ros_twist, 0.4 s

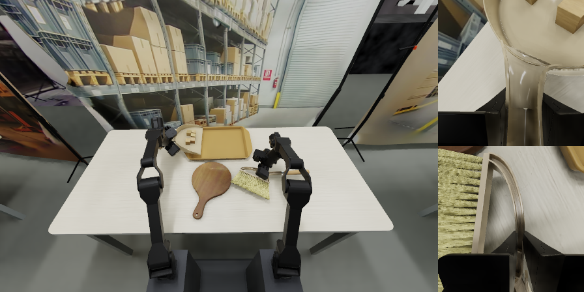R 440 -202 51, 9 35 -93, 91 -40 -7, 4. L 605 318 100, 59 4 -81, -56 -70 -44, 19. Camera -99 7 836, 68 1 -74, 0 -100 -2

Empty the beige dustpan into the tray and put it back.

right_twist: {linear: {x: -0.007, y: -0.026, z: -0.046}, angular: {x: 0.01, y: -0.01, z: 0.01}}
right_gripper: {position: 0.000}
left_twist: {linear: {x: 0.024, y: -0.031, z: 0.028}, angular: {x: 0.32, y: -0.06, z: 0.01}}
left_gripper: {position: 0.000}
